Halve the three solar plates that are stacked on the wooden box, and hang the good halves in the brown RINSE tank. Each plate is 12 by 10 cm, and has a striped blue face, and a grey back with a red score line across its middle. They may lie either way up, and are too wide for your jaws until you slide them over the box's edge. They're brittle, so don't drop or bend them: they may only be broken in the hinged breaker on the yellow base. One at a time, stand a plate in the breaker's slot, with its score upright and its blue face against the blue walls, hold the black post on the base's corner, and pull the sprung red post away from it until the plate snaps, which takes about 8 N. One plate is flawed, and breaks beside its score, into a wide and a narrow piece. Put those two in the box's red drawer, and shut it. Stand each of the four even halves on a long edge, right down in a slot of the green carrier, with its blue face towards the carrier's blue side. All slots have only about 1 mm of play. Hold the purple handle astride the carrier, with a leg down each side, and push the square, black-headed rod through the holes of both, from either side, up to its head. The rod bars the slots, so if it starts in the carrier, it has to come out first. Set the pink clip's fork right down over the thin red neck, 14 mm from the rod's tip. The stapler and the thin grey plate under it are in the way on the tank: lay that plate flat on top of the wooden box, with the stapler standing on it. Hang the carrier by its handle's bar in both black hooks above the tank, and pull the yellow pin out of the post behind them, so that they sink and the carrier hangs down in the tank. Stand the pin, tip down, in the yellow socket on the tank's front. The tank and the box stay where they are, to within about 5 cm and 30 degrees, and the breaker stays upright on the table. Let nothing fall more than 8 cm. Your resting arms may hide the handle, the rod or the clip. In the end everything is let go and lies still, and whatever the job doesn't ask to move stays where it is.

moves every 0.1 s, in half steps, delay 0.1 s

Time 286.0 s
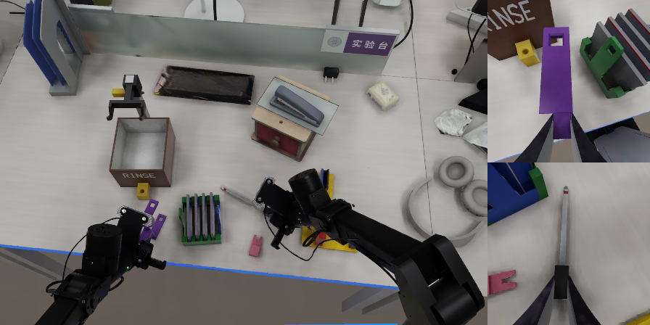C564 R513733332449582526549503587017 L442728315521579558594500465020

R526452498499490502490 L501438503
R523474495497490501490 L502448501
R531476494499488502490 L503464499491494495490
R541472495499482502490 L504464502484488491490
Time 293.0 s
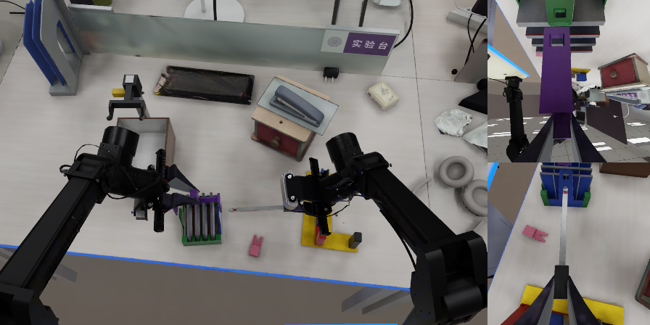C564 R524719329439579495494502600017 L476696328580560504494501600020

L501504503
L499504502
L499504502
L499504502
L499504502
L502504501
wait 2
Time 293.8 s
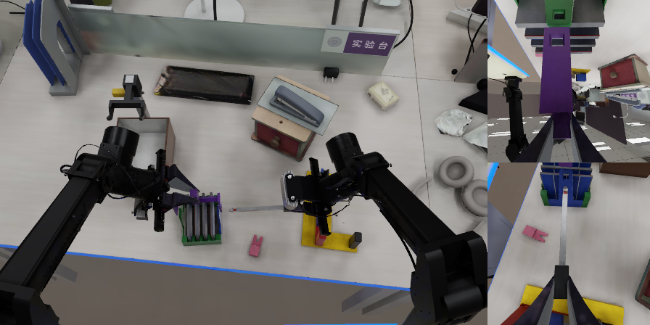C564 R524719329439579495494502600017 L476696328580560504494502600020

hold
L500510500
L499520502501500503490
L499524502
L500522504
L497518505
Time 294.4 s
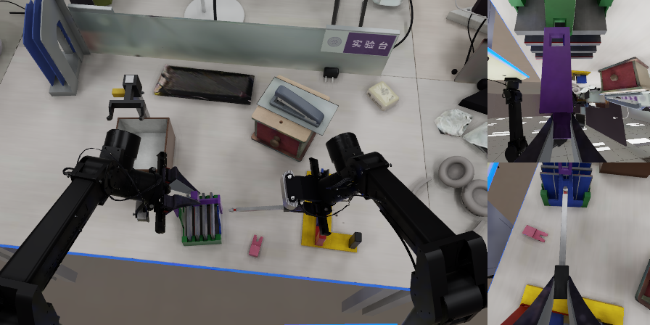C564 R524719329439579495494502600017 L476699328580560504494502600020

L498516504
L499516502503500504490
L499518502
L498520504
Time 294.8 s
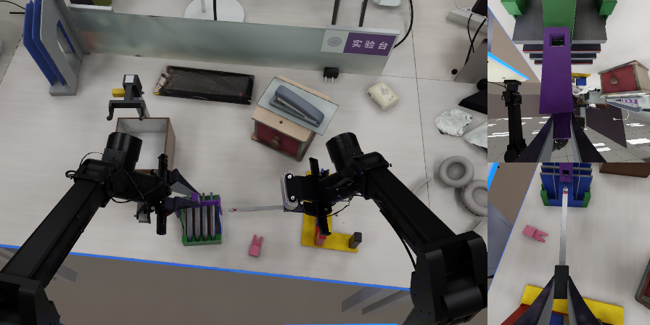C564 R524719329439579495494502600017 L476702328580560504494502600020

L498514504
L497508505
L496504503
L496504503
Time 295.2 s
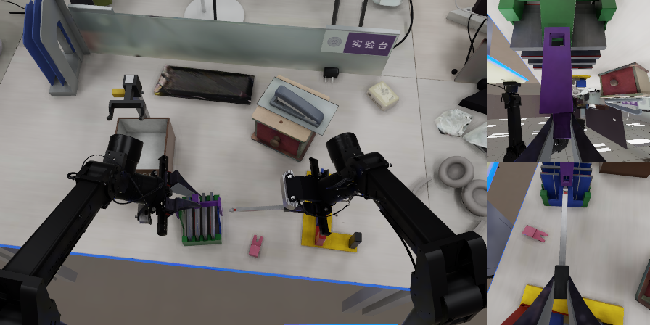C564 R524719329439579495494502600017 L476703328580560504494502600020

L498502504
L499502502
L497502501
L496502503
L496502503
L496502503
L496502503
L499502502
R496502503 L499504502500500504490
R492506502498498504490 L499504502501500507490
R489506503 L499502502502500505490
R488504500
R490500501
R495502502
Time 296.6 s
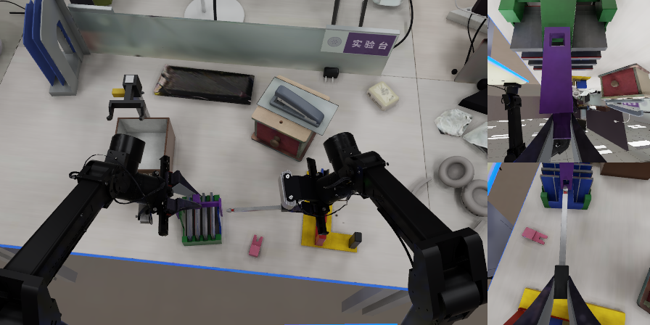C564 R522719329438579493492503600017 L477704328579561504494502600020

hold
hold
hold
hold
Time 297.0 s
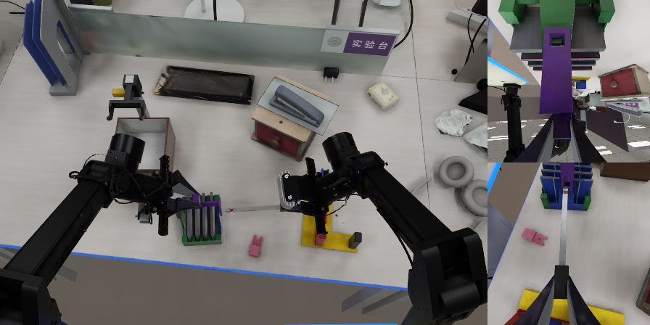C564 R522719329438578493492502600017 L476704328578562504494501600020

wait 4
L501498498
hold
hold
hold
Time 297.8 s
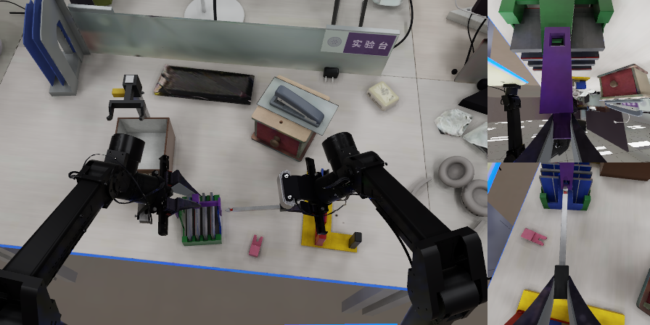C564 R522720330438578494492502600017 L476704328578562504494501600020

hold
L499500497499500497490
L500500496497502496490
L502500496
L504500497
hold
L504500497
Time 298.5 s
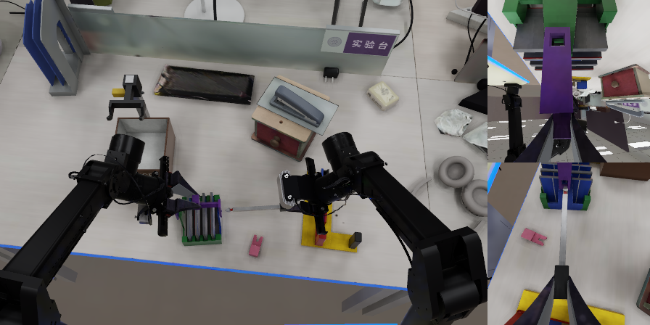C564 R522720330438578493492502600017 L476704328578562503494502600020

L503500499
L503500499
L503498499
L504498497
L503500499
L503500499
L503500499
L504500500
L503500499
L503500499
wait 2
L502498501
L504498502
hold
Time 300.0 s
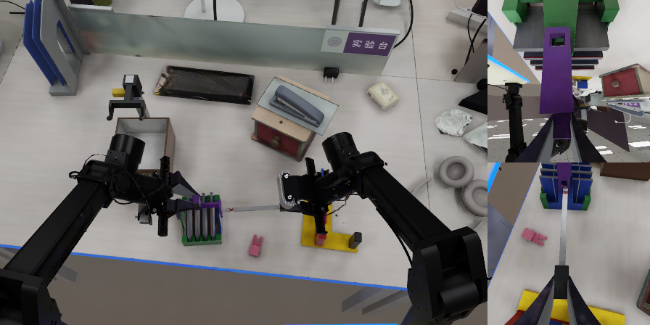C564 R522720329438578493492502600017 L477704328579561503495502600020

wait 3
R483500498
R468500496
R455500496
R453500499
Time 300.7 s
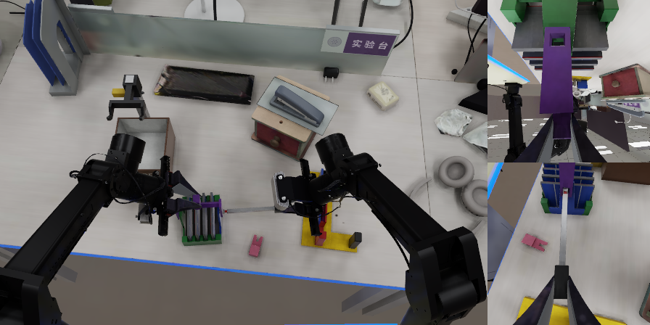C564 R518720329438578493492503600017 L477704328579561503495502600020

R444498499
R441498500
R462498502
R469500503
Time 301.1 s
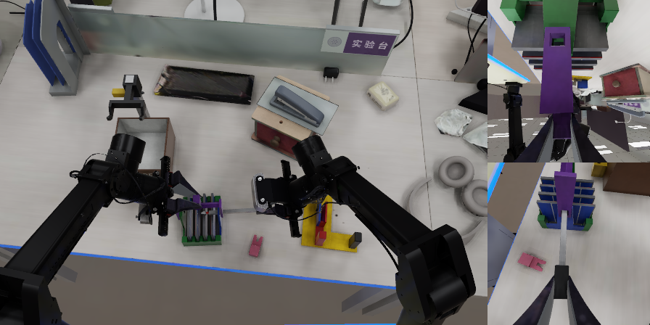C564 R507720328438578493492503600017 L477704328579561502495503600020

R468500501
R467500502
R473500504
R477500504
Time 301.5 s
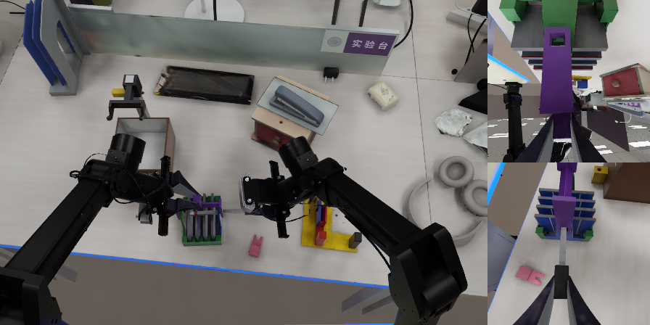C564 R501720327438578492492503600017 L477704328579561502495503600020

R480500503
R485500503
R489502503
R489502503
